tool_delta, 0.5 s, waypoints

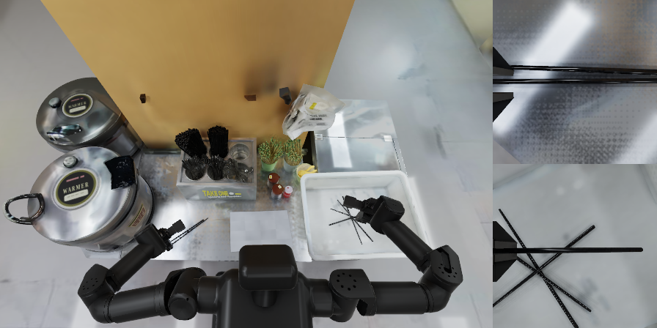R 526 1239 313, -2 100 1, 37 0 93, 5. L -415 1347 207, 0 100 0, 61 0 -79, 18. Camera 1380, -1 90 44, 100 2 0

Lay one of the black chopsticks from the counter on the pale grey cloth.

R500500499500500500495 L498500521500500500499
